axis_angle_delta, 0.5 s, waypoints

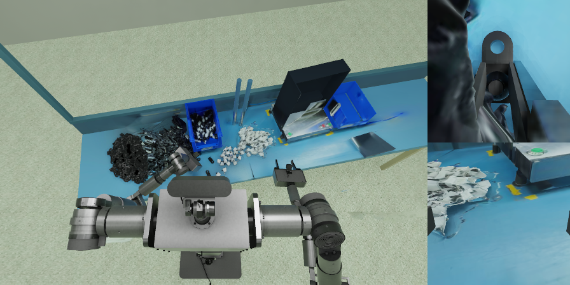R 372 -424 118, 93 -2 -36, -3 -100 -3, 80. L 426 77 22, 32 -27 -91, -75 -66 -6, 13. Camera -121 -38 1332, 45 1 -89, 0 -100 -1

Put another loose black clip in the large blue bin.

right rotation: -0.75 0.51 0.43 0.1
left position: -0.2 0.2 4.0; rotation: 0.54 0.40 -0.74 3.7; gripper: 0.0
